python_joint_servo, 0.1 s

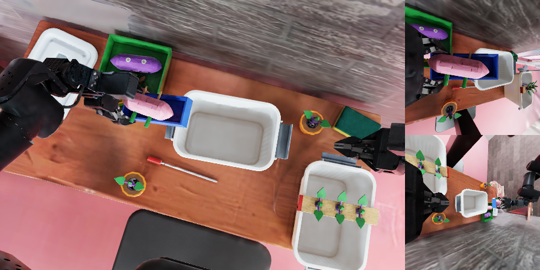R joints -13 -57 26 -101 -17 10 70, 396 -224 225, -2 74 -67, 100 4 1, 0. L joints -4 51 -23 -106 -6 23 -70, 378 246 138, 4 -52 -85, -100 -6 -2, 64. Camera 203 27 1049, 17 5 -99, 27 -96 0
right.servo_j([-0.235, -0.999, 0.458, -1.764, -0.300, 0.170, 1.229])
right.gripper.move(0.000)
left.servo_j([-0.075, 0.899, -0.395, -1.855, -0.103, 0.394, -1.214])
left.gripper.move(0.064)

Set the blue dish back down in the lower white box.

left.servo_j([-0.110, 0.885, -0.457, -2.034, -0.187, 0.653, -1.250])
left.gripper.move(0.023)
